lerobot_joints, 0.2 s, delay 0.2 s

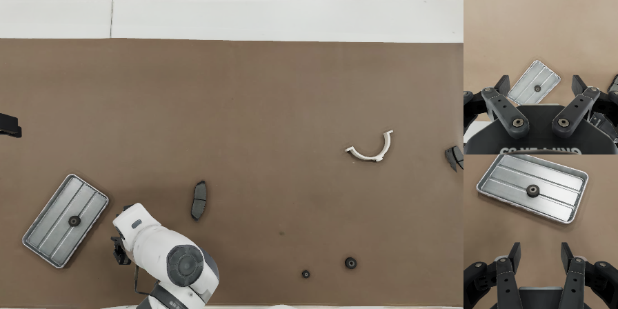R joints 40 33 23 -104 15 172 -37, 367 295 92, 11 63 -77, 98 -17 0, 55. L joints 3 -1 -2 -98 -1 98 -1, 561 456 321, 1 0 -100, 11 -99 0, 88. Camera 445 10 887, 14 -1 -99, 0 -100 1
{"right_j1.pos": 40.4, "right_j2.pos": 33.1, "right_j3.pos": 22.6, "right_j4.pos": -104.1, "right_j5.pos": 14.5, "right_j6.pos": 172.1, "right_j7.pos": -37.0, "right_grip.pos": 63, "left_j1.pos": 2.9, "left_j2.pos": -0.6, "left_j3.pos": -1.7, "left_j4.pos": -97.6, "left_j5.pos": -0.6, "left_j6.pos": 98.3, "left_j7.pos": -1.4, "left_grip.pos": 100}

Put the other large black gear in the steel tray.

{"right_j1.pos": 17.1, "right_j2.pos": 22.9, "right_j3.pos": 43.3, "right_j4.pos": -122.4, "right_j5.pos": 22.4, "right_j6.pos": 173.0, "right_j7.pos": -54.8, "right_grip.pos": 64, "left_j1.pos": 2.9, "left_j2.pos": -0.6, "left_j3.pos": -1.7, "left_j4.pos": -97.6, "left_j5.pos": -0.6, "left_j6.pos": 98.3, "left_j7.pos": -1.4, "left_grip.pos": 100}
